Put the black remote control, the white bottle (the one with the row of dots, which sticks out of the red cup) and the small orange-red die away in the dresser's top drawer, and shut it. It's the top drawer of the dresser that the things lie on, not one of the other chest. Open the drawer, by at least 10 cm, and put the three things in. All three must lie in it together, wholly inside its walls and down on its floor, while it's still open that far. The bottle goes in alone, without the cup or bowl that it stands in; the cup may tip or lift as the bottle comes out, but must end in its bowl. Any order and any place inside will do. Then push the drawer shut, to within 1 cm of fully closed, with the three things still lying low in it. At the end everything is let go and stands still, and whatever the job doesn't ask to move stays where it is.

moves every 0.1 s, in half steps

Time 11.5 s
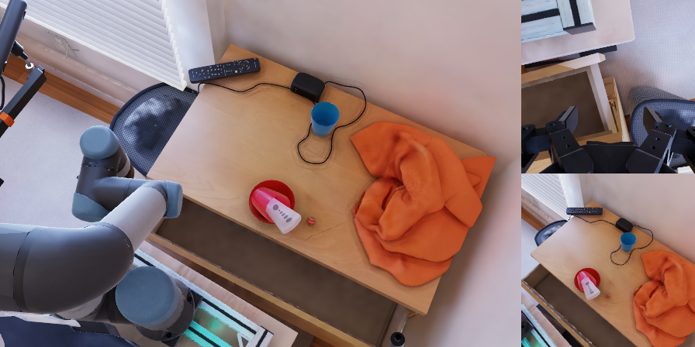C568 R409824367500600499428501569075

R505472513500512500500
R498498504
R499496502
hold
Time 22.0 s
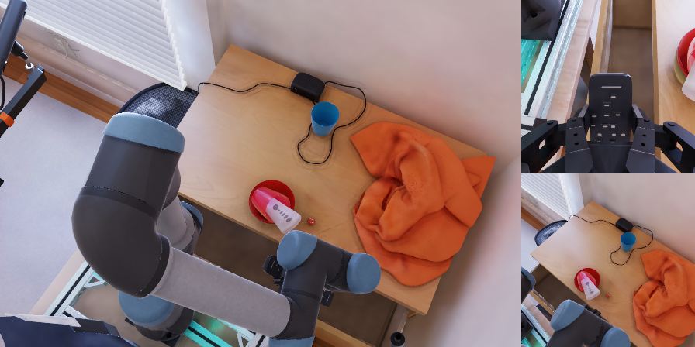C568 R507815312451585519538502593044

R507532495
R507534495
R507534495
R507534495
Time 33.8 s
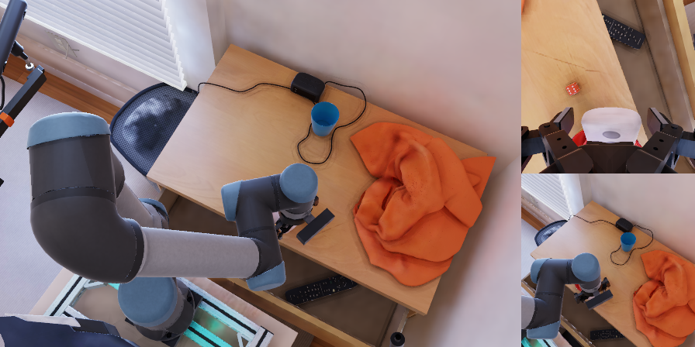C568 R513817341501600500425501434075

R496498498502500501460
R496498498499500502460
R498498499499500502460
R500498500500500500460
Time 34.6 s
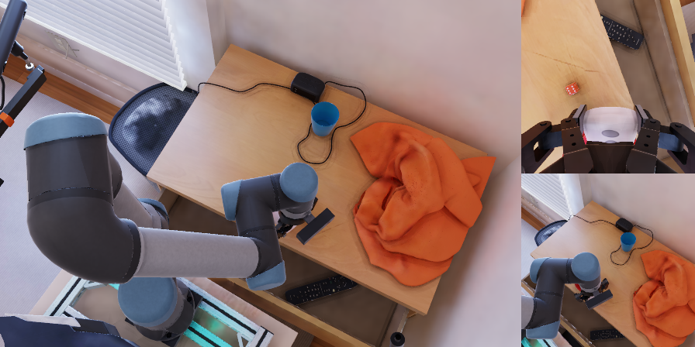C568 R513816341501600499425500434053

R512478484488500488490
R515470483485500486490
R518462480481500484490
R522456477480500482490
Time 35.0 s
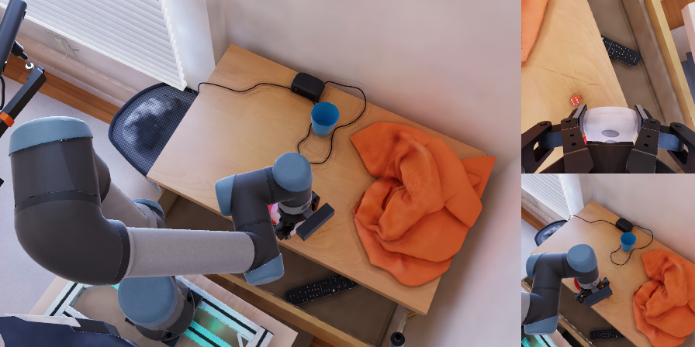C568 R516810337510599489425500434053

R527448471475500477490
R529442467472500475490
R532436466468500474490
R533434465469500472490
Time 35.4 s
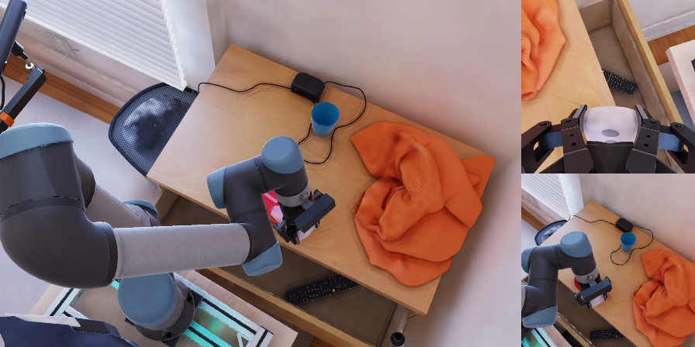C568 R521801332523594474425500434053

R532436466480500482490
R529440467493500492490
R529442467
R529444467
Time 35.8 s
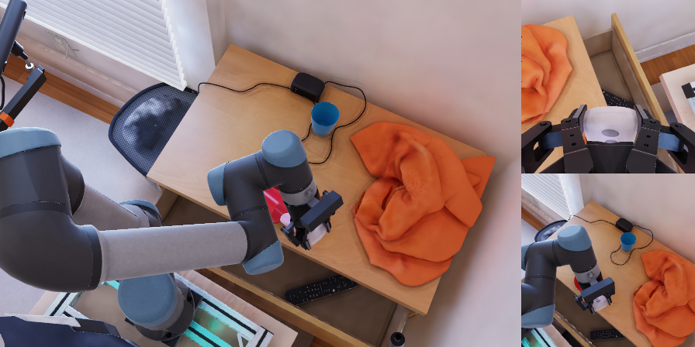C568 R527789325530589466425500434053

R521462475
R511480481
R504494487
R504494487
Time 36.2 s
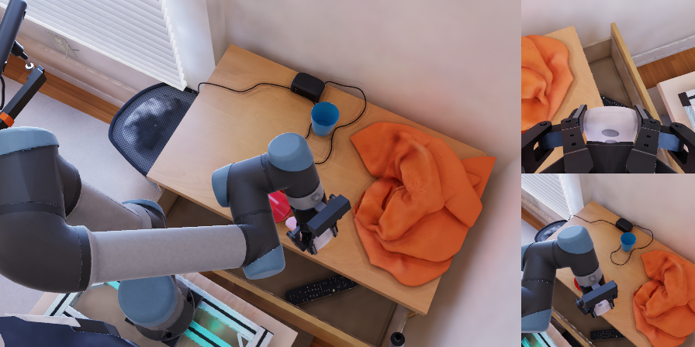C568 R529785322530589466425500434053

R503496488
R503496490
R502498492
R502498492
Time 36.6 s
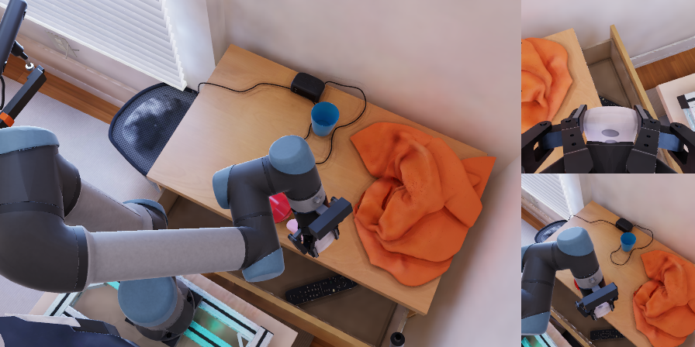C568 R529784320530589466425500434053

R502498492
R502498492
R501500494
R501500494
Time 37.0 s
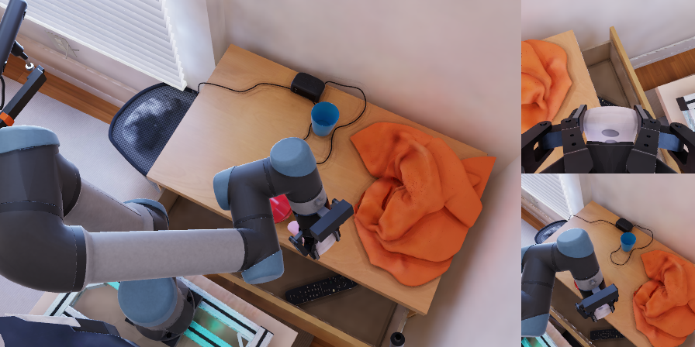C568 R530784319530589466425500434053

R501500494
R501500494
R501500494
R501500494
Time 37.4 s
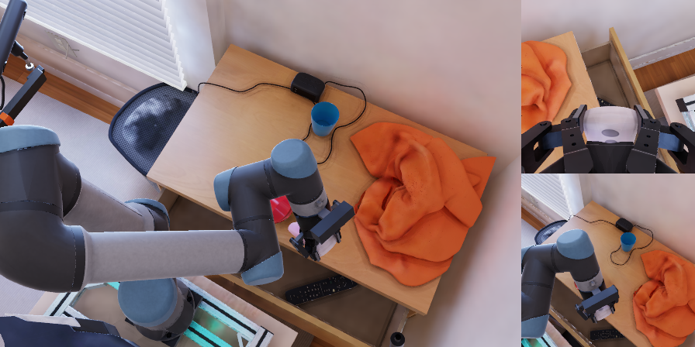C568 R530784318530589466425500434053

R501500494
R500500496
R500500496
R501500494
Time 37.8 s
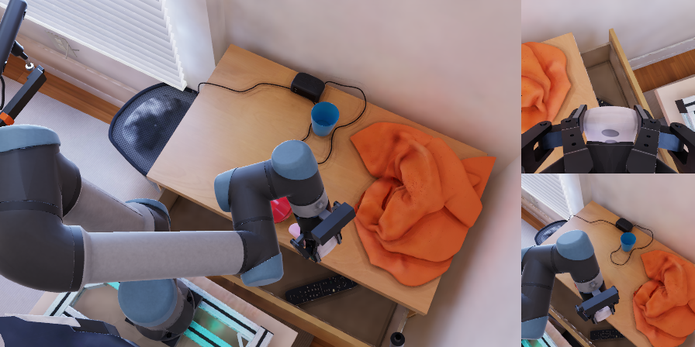C568 R530783317530589466425500434053

R501500494
hold
hold
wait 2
R495512497498504499490
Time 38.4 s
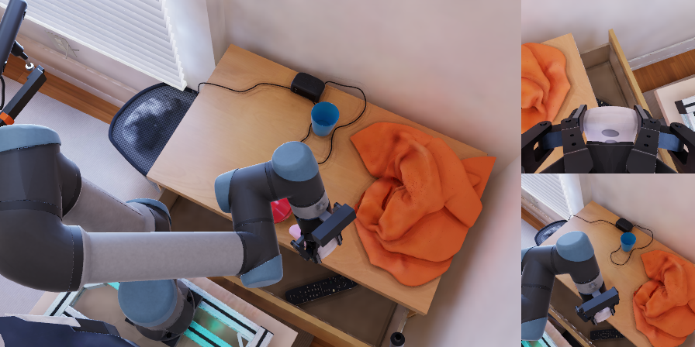C568 R531783316530589466425500434053

R487538489496514500490
R473572478491528500490
R458600467487540500490
R444612460482544496490
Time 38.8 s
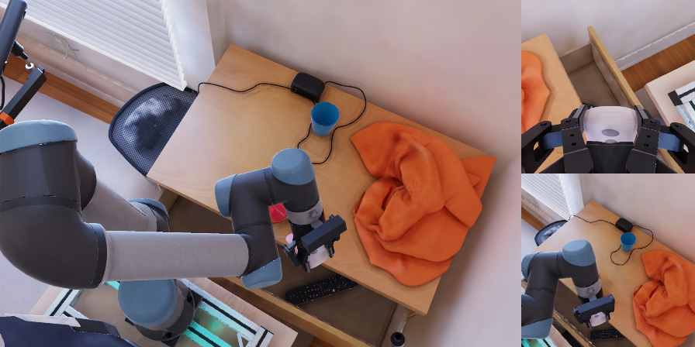C568 R525796312523587456414497449053

R437608456478544494490
R436592458478538491490
R443570466481530493490
R460544476487518494490
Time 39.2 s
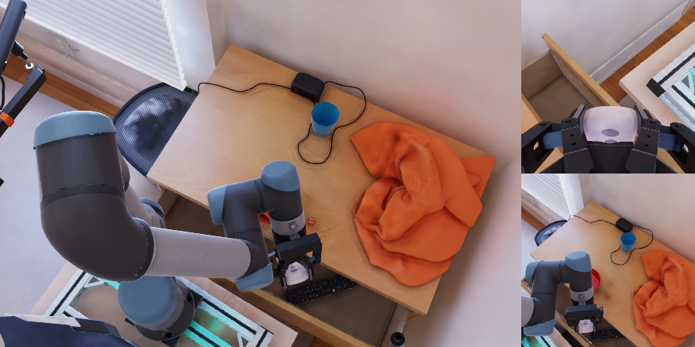C568 R515812305516579441405496470053

R480520490495508497490
R495504497
hold
hold
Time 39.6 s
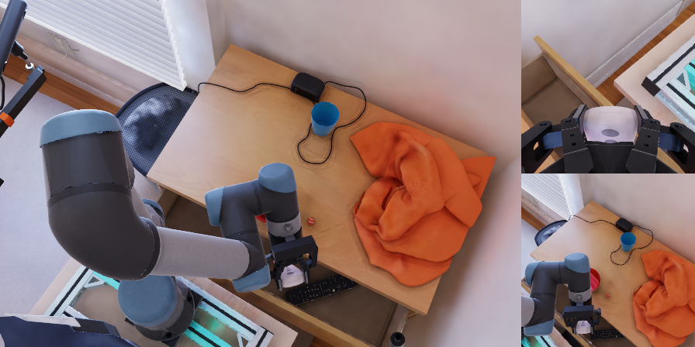C568 R513813304515578440404497472053

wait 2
R500512500
R500524500
R500534500
R500534500
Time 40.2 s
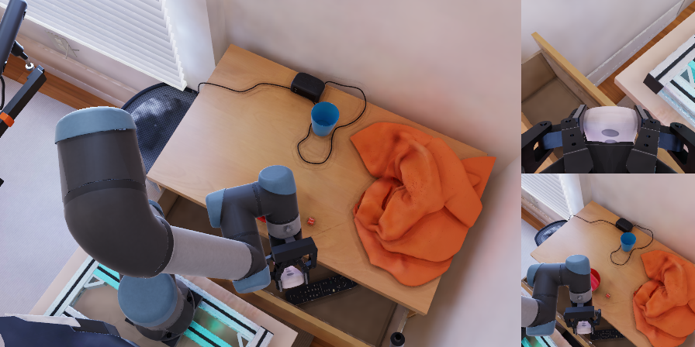C568 R513817304515578440404497472053

R500534500
R498534499
R498534499
R498528499
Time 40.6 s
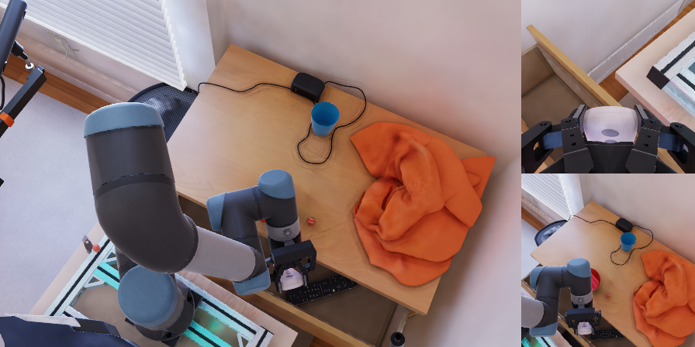C568 R513823304515578440404497472053

R499528502
R496530503503502499490
R496534503
R496534503505502498490
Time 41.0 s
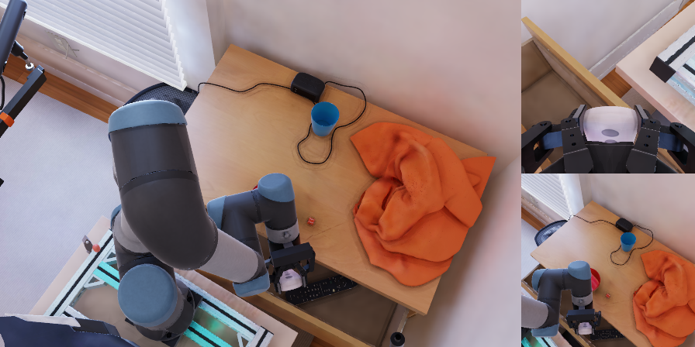C568 R513828305515579440404498473053

R496534503
R496534503504502500490
R496532503504502500490
R495532506509504500490
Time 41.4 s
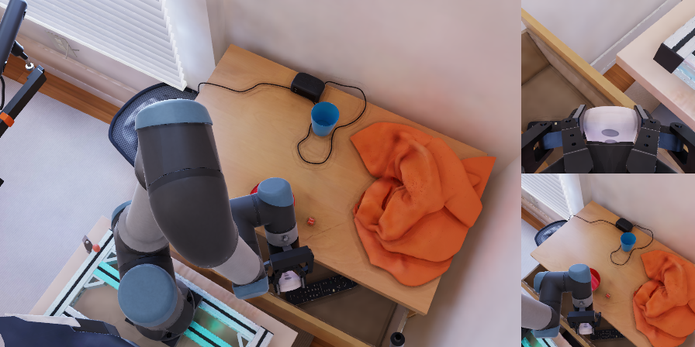C568 R513834305515581443404499473053

R494532508512506497490
R493532510514508498490
R493532510515508496490
R492532512514506498490
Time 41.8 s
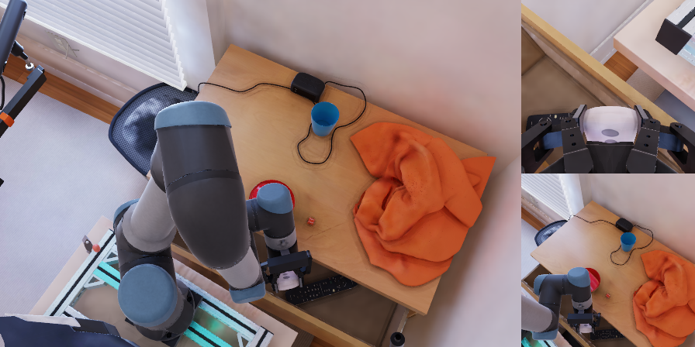C568 R512839307514584448403502477053

R494526508512504499490
R494526508512506499490
R494528508514506498490
R491532509516508499490
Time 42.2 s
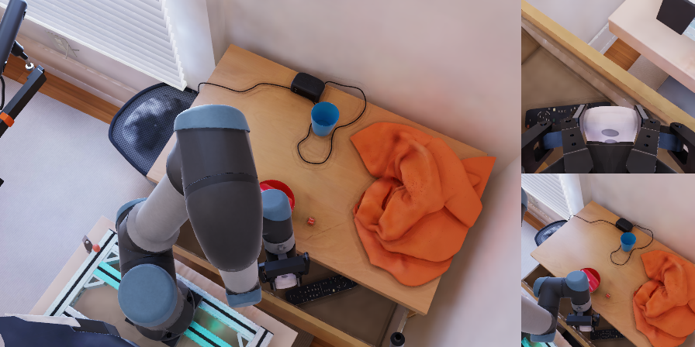C568 R511844309514588455402506481053

R493532510516506499490
R495522506509506500490
R494524508511506501490
R494524508513506500490
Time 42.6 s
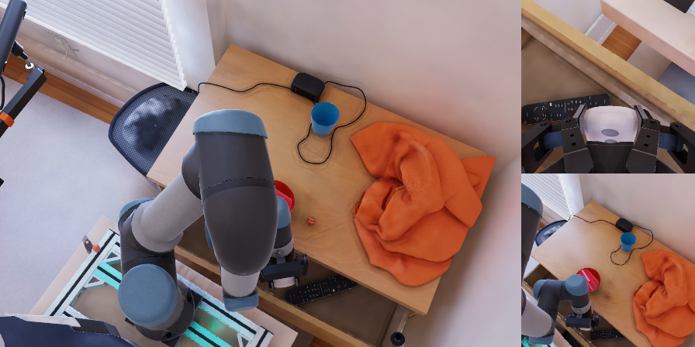C568 R510849310513591461401507485053

R492532512518506500490
R493528510513506500490
R491530509513506502490
R491530509514506502490
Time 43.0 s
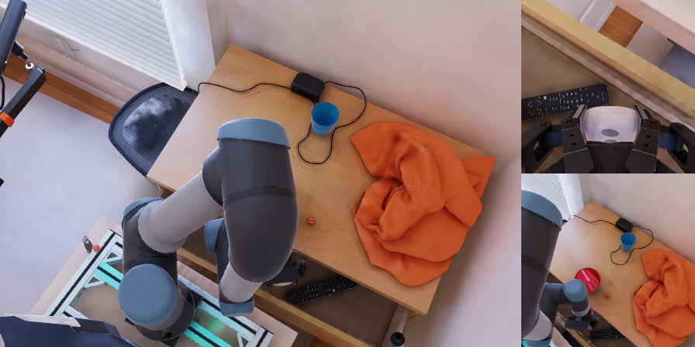C568 R508855312511595471401509490053

R490532511516506503490
R493530510514506502490
R493530510513506502490
R491530509512506503490
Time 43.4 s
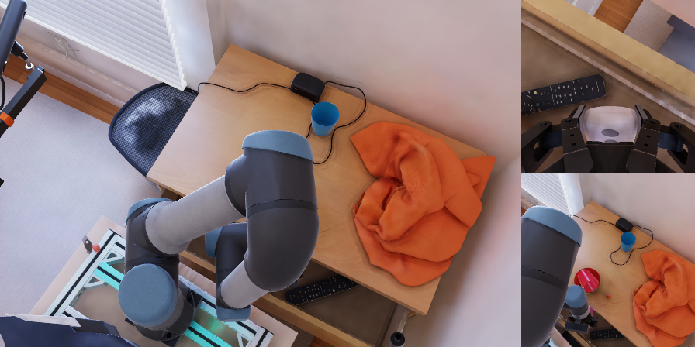C568 R507860314509597479401508494053

R489532508513504504490
R490528506511504505490
R492530507511502505490
R491530509508502506490
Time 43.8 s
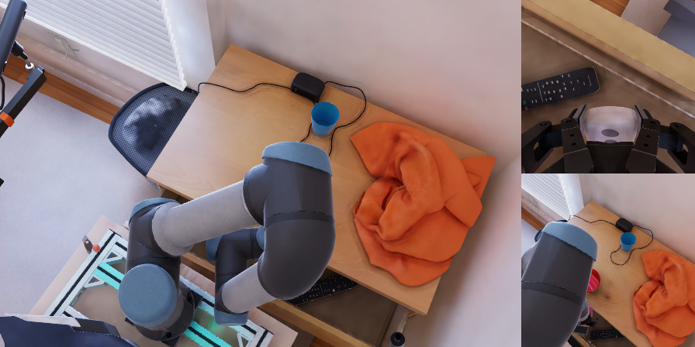C568 R506864316506599484400506497053

R491532509510502507490
R492528507508502506490
R493528505507502508490
R491530505505500507490
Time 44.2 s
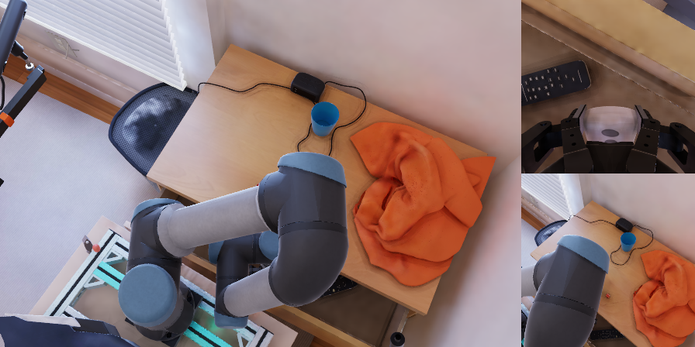C568 R504870317502599490400501498053

R493532505505498509490
R493530505505498507490
R494530504503498508490
R491532505502496510490
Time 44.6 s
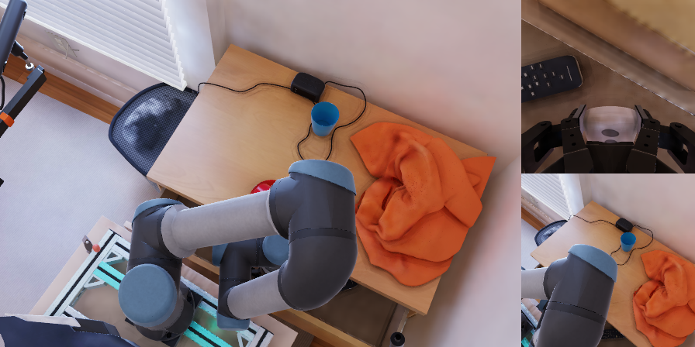C568 R502876318496600492400496496053

R491530505499496511490
R492526503499496511490
R492522503497496510490
R497514501499496506515
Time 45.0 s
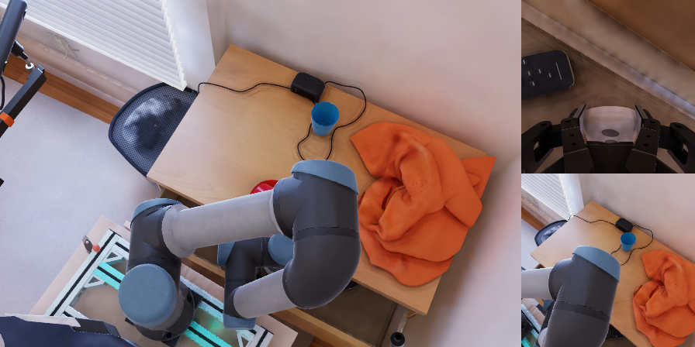C568 R500880319490599491401489494053

R499506502499498502515
R500502500500500500515
R500502500500500500510
hold
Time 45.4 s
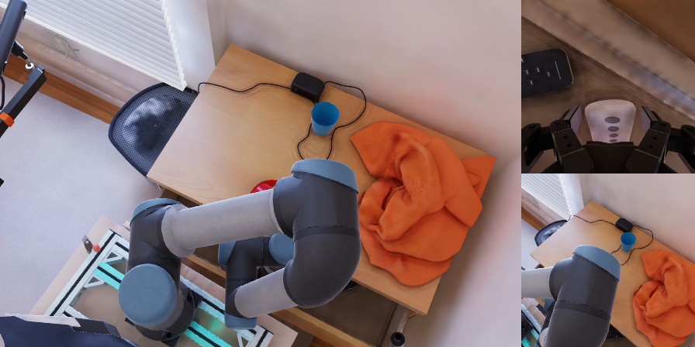C568 R500881319489599491401489493068

hold
hold
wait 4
R503486504506508496500
R508472506512516494500
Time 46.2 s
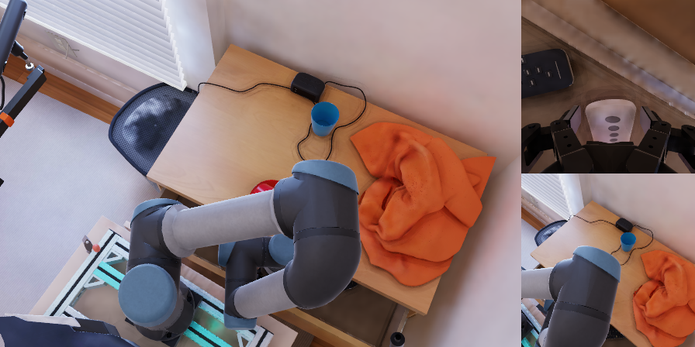C568 R501879319490599494401490496068

R514454509520524492500
R516446508521528493500
R517434510523530493500
R519426511525532494500
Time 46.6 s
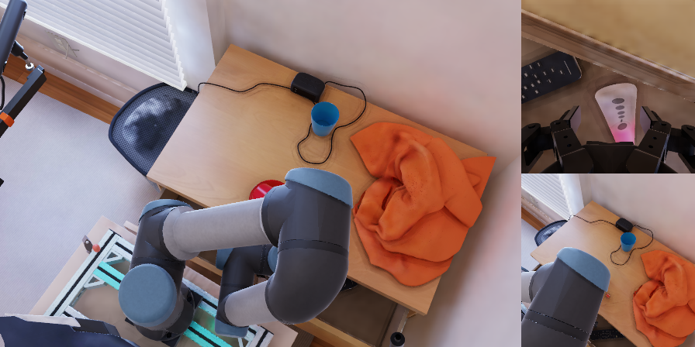C568 R504870321495600508401494512068

R522416510526532497500
R520410510528534498500
R522398509526532501500
R524390509526530501500
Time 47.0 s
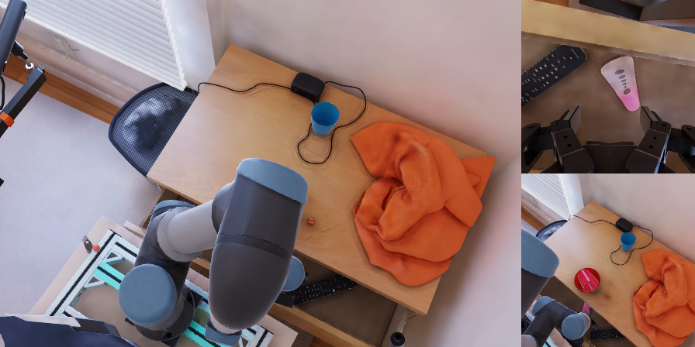C568 R508853323499597526405490531068

R528382507525526503477
R529382505523526502477
R527380504522522504478
R527380504521520503494
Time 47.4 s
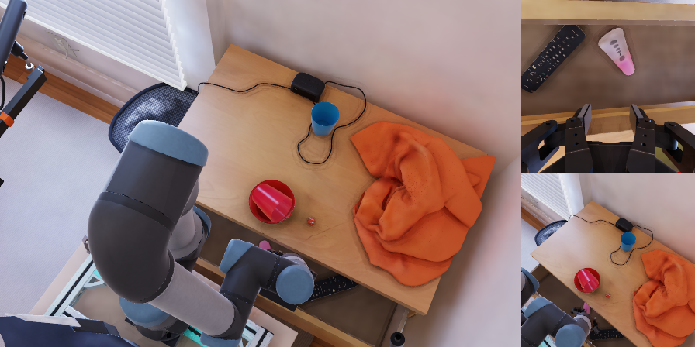C568 R512832324501592540411482543045

R517422502513512502500
R509468500504506500500
hold
hold
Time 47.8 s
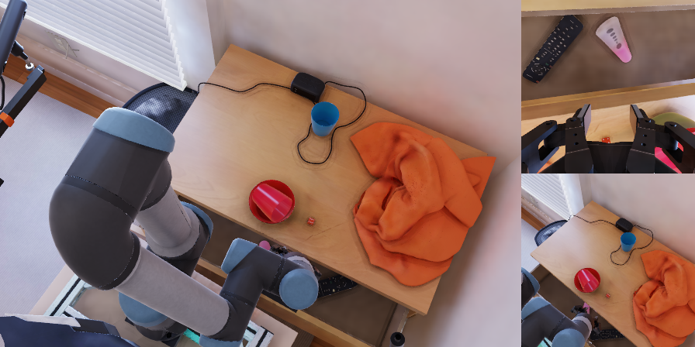C568 R514825324502590544413480545045

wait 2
R500498500498496499500
R503500504495482496500
R507500508489464490500
R513500515485446486500
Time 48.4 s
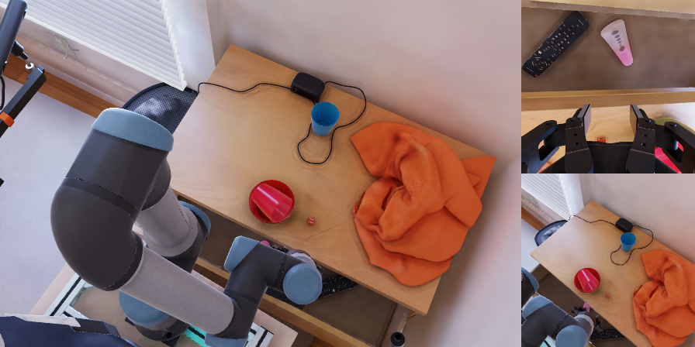C568 R514825325500591541409484537045

R518500522479430483500
R524500529478418481500
R527498535476410480500
R530496543476406480500
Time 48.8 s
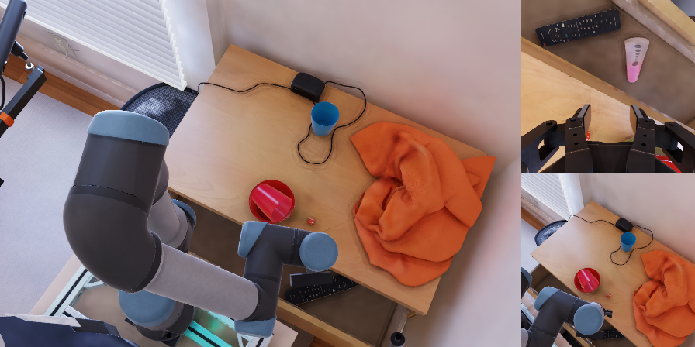C568 R519824330494597525401498484045

R533494551476404480500
R534492559478404481500
R531492559479410483500
R527492560481420484500
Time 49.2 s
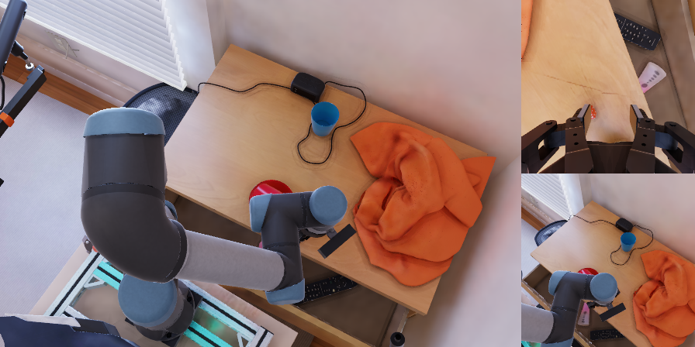C568 R525823340496600508427503432045

R523492553484432488500
R517492544488448492500
R511496528493468497500
R503500512496486498500
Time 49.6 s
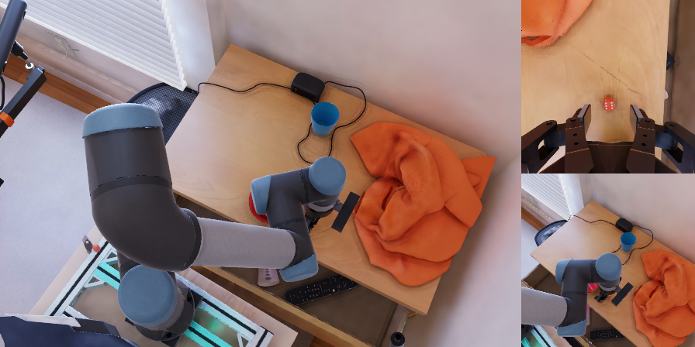C568 R528822347500600501450501413045

hold
hold
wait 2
R497512501500490500500
R496524503500482500500
